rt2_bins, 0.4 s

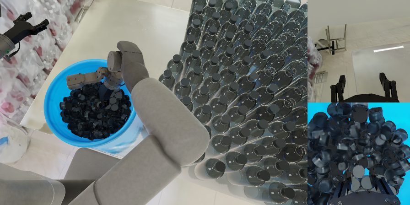R 377 -69 84, -27 43 -86, 85 53 0, 36. L 574 222 231, 97 -15 -21, -15 -99 0, 72. Camera 169 -362 799, 34 12 -93, 29 -96 -1

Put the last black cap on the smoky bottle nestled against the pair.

0 124 132 123 128 128 128 126 128 128 128 128 128 128 0
